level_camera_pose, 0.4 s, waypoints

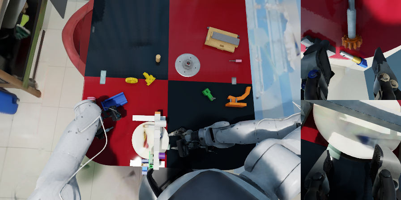R 96 952 14, -86 49 -11, -22 -18 96, 58. L -248 921 58, -9 98 -16, 51 -9 -85, 59. Camera 994, 0 97 22, 100 0 0
R524738253414549489478482596058 L438730264491598484551491415059

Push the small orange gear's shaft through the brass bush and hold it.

L437733263490598484551491415059
